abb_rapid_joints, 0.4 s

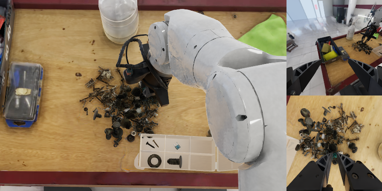R joints 27 -98 -79 -81 90 -11 37, 428 -30 25, -9 25 -97, 95 32 0, 12. L joints 130 -62 -167 -128 -15 49 -82, 259 414 233, 75 -30 -59, -39 -92 -2, 90. Camera 162 -24 918, 26 0 -96, 2 -100 0
T_ROB_R: MoveAbsJ [26.7,-98.1,-79.4,-81.0,90.2,-10.9,37.4], vmax, fine, tool0;
T_ROB_R: g_MoveTo 12.3;
T_ROB_L: MoveAbsJ [130.0,-62.4,-167.2,-128.5,-15.4,48.9,-82.5], vmax, fine, tool0;
T_ROB_L: g_MoveTo 89.8;

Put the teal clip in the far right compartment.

T_ROB_R: MoveAbsJ [25.0,-98.4,-79.5,-80.0,90.4,-10.5,36.7], vmax, fine, tool0;
T_ROB_R: g_MoveTo 0.0;
